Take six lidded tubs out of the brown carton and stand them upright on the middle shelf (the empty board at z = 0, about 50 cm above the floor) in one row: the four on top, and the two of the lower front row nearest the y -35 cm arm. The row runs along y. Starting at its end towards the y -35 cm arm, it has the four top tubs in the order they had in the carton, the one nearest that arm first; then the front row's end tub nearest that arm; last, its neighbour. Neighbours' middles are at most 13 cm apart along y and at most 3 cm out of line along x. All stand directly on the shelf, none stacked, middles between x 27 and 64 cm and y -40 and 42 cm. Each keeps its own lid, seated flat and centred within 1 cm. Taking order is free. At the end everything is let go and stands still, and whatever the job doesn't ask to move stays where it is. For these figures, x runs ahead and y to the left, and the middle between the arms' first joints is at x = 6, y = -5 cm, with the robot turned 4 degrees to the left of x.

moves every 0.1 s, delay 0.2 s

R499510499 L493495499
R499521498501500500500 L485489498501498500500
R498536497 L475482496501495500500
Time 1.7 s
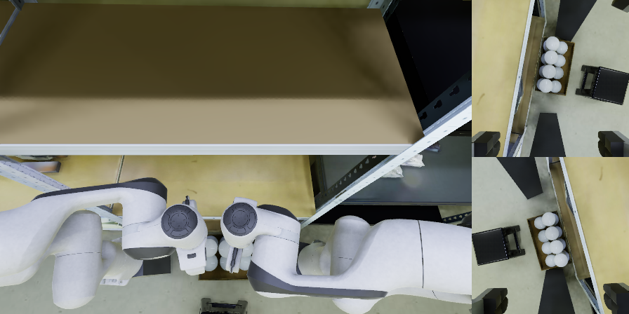C566 R506703274502600499522501598079e616615249 L472701272499600499517499402079e358617253

R498549495501500498500 L466476494501492500500
R499548494500500497500 L466477495501491499500
R499551493500500496500 L463477494501489499500
R498552493500499495500 L460478494501487499500
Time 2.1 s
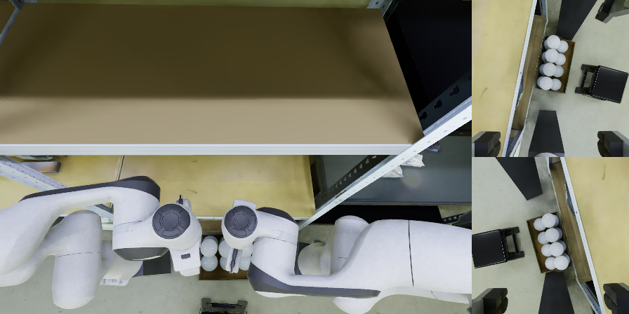C566 R505710273501600499522501598079e614614250 L468696271498600499520499402079e353619252

R498555492500499495500 L458478492501486499500
R498543493500499496500 L467485493501489499500
R499545493499499495500 L468485492500489498500
R500546493499498495500 L467484492500488499500
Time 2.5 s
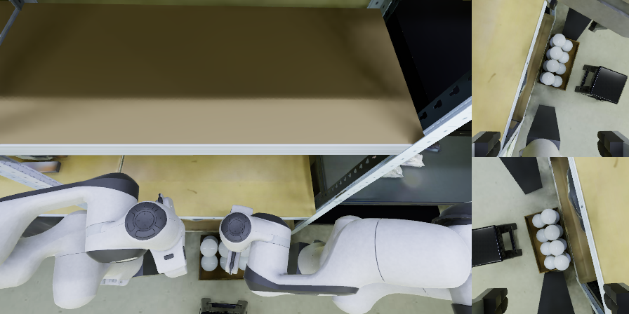C566 R505724272504600499520500598079e602611252 L458687270500600500531500405079e341628249

R502552493499497495500 L464481491500486499500
R502543494499497496500 L471486492500489499500
R504546494499496496500 L471482492500489499500
R505548495499495496500 L469480492499488499500
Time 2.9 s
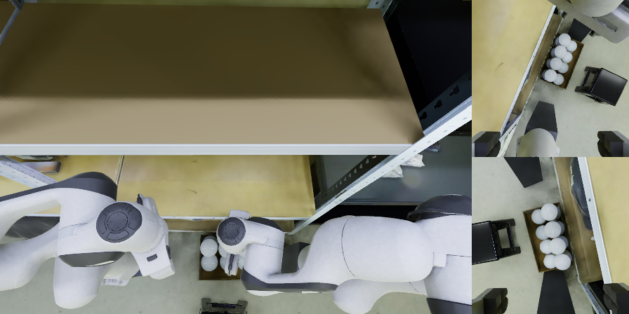C566 R505735271508600499519500598079e590609255 L450681269501600501540501408079e333637245

R507553495499494495500 L467475491499486499500
R506543495500495496500 L474480492499489499500
R507546495500495495500 L474477492500490499500
R508547496500494495500 L473475492500491500500
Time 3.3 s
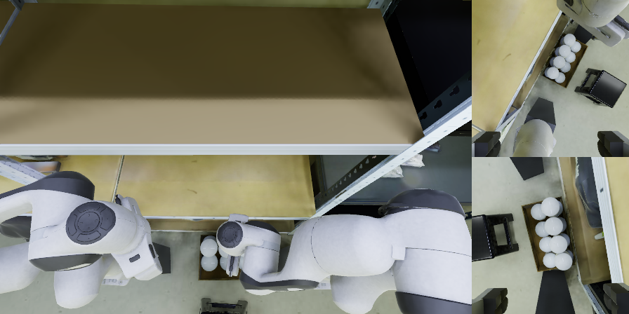C566 R507747270511599498516500599079e578609257 L442675269502600501549500413079e327645242

R510552496500493495500 L470471491499490500500
R508543497500494496500 L477477492499492500500
R509546497499494496500 L485485494499494500500
R510547497499494496500 L492494495499496501500
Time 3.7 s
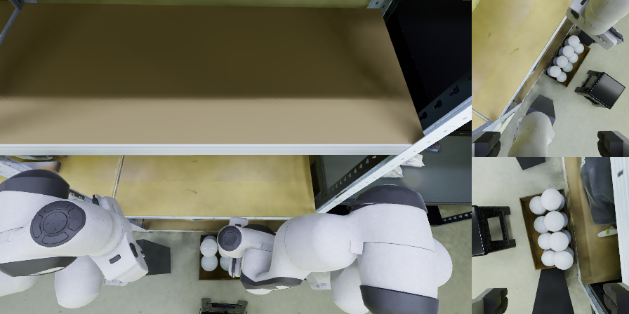C566 R509756269513599499513500599079e566611259 L435668268503600502554500416079e324650239

R511552498499493495500 L496499495499497501500
R508543499500494496500 L497501495499498502500
R509546500500494495500 L497501495499498502500
R510548501500494495500 L498500496
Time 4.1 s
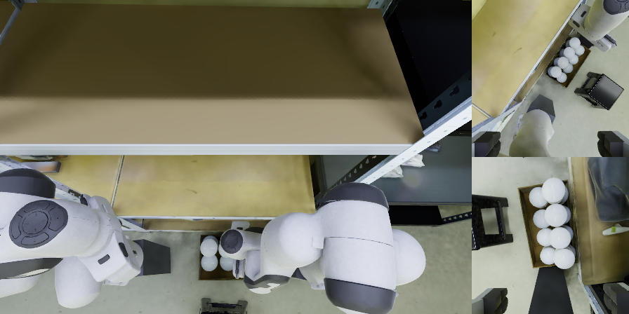C566 R513769268517599498508500600079e551616262 L433666267504600502556500417079e323652238

R512553501500494495500 L499500497
R510544502500495496500
R511547503501495496500
R511549504501495496500
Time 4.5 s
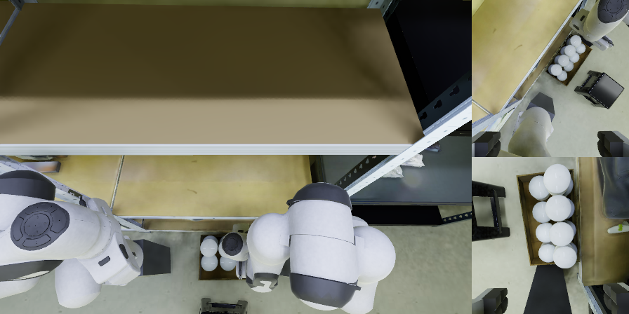C566 R516780268520598499504501600079e538624263 L432666266502600502558500418079e324652237

R513553505501494496500
R510545505500495496500
R511547507500494496500
R511550508501494496500
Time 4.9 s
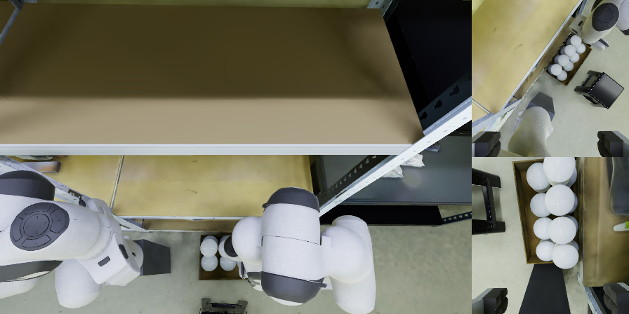C566 R519790268524597499502500600079e527633264 L432666266502600502558500418079e324652237

R512554510501493496500
R511545508501494497500
R511548509501495496500
R511550510501496496500
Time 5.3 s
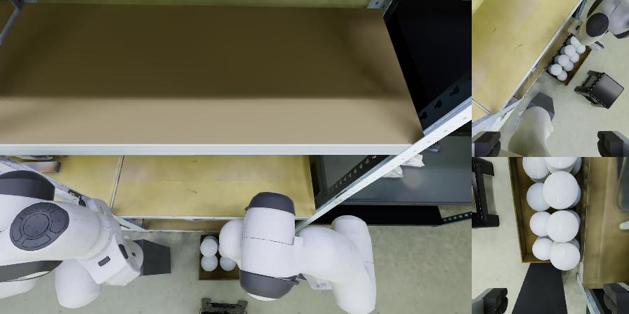C566 R521800269526596500499500600079e519643264 L432666266502600502558500418079e324652237

R512554512501496496500
R510544511500496497500
R511547512500496498500
R511549514500497498500
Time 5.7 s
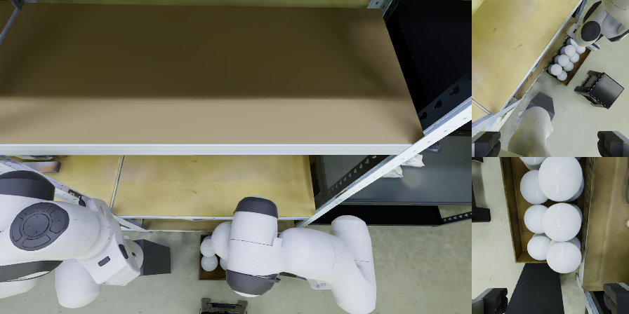C566 R524811271530595501497500600079e512655265 L432666266502600502558500418079e324652237

R511551515500497498500
R510544514500497498500
R510541513
R509537512
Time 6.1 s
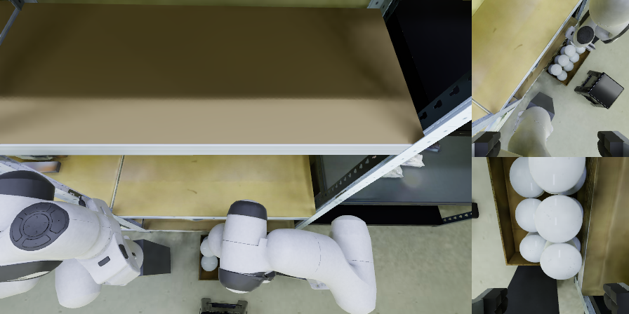C566 R527822273533595502496499600079e507667266 L432666266502600502558500418079e324652237

R508533511
R507529510
R506526510498498500500
R505522509
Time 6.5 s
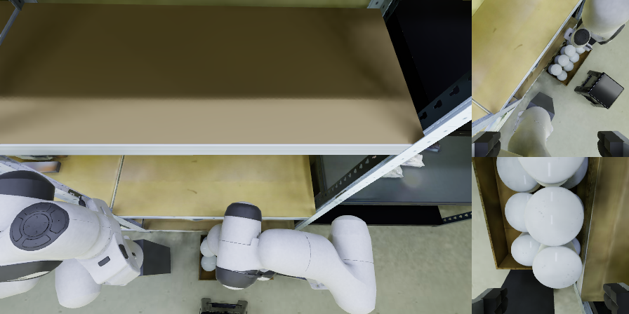C566 R529830275534594503496499600079e505676267 L432666266502600502558500418079e324652237

R505520508
R505518507
R506518506
R506517506
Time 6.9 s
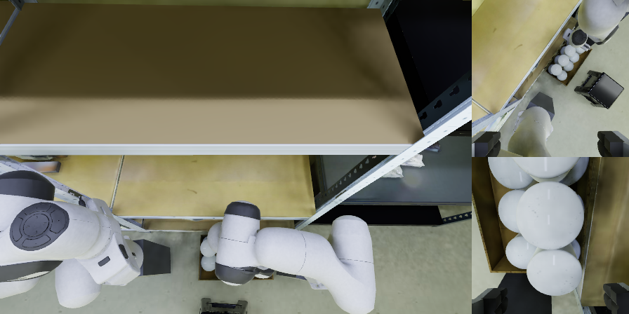C566 R529834277534594502496499600079e504681269 L432666266502600502558500418079e324652237

R505515505
R505512505
R504509504
R504508504
